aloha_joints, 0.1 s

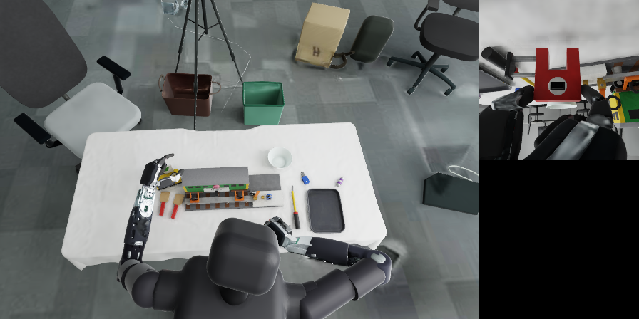R joints -62 -74 88 -126 84 14 30, 279 -154 83, 73 -4 -68, 11 99 5, 55, tips 17 4 126, 21 86 147, 6 39 86, -11 34 83, -29 33 81. L joints -22 24 7 -92 -23 -10 -4, 452 259 238, 73 -64 -23, 63 50 60, 58, tips -35 -4 127, -37 81 145, -11 34 85, 6 36 82, 22 39 80. Camera -10 -12 1197, 46 2 -89, 7 -100 2
[-0.389, 0.416, 0.121, -1.609, -0.397, -0.183, -0.075, 0.60, -0.035, -0.004, 0.127, -0.037, 0.081, 0.145, -0.011, 0.034, 0.085, 0.006, 0.036, 0.082, 0.022, 0.039, 0.080, -1.079, -1.299, 1.535, -2.203, 1.463, 0.244, 0.529, 0.54, 0.017, 0.004, 0.126, 0.021, 0.086, 0.147, 0.006, 0.039, 0.086, -0.011, 0.034, 0.083, -0.029, 0.033, 0.081]

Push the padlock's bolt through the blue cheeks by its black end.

[-0.366, 0.400, 0.063, -1.649, -0.511, -0.183, -0.031, 0.11, -0.034, 0.012, 0.128, -0.032, 0.066, 0.144, -0.011, 0.034, 0.085, 0.006, 0.036, 0.082, 0.022, 0.039, 0.080, -1.079, -1.313, 1.488, -2.173, 1.339, 0.243, 0.489, 0.08, 0.017, 0.004, 0.126, 0.021, 0.086, 0.147, 0.006, 0.039, 0.086, -0.011, 0.034, 0.083, -0.029, 0.033, 0.081]
